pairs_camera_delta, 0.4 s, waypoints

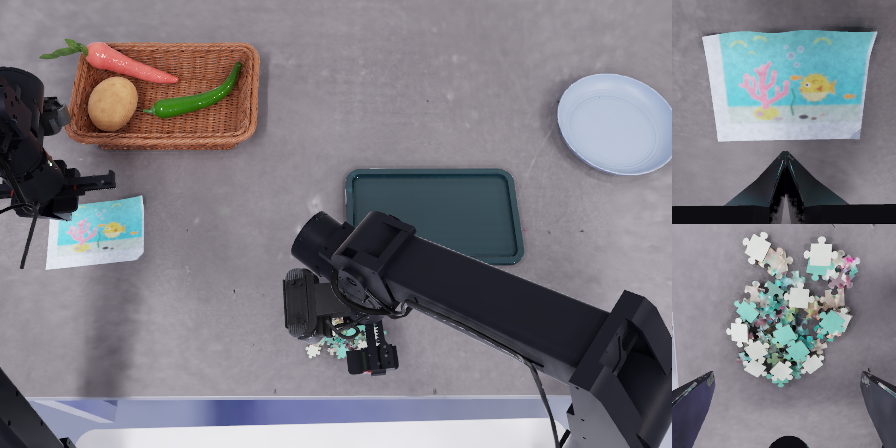R 38 130 806, 0 42 91, -11 -90 42, 87. L -366 -12 821, -1 43 90, 99 -10 6, 0. Camera 848, 1 -41 -91

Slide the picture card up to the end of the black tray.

R: position x=+1 y=+0 z=-1 rotation rx=-0.4 ry=-0.6 rz=+0.3 grip=+1 | L: position x=+0 y=+5 z=+33 rotation rx=-0.2 ry=+0.1 rz=+0.1
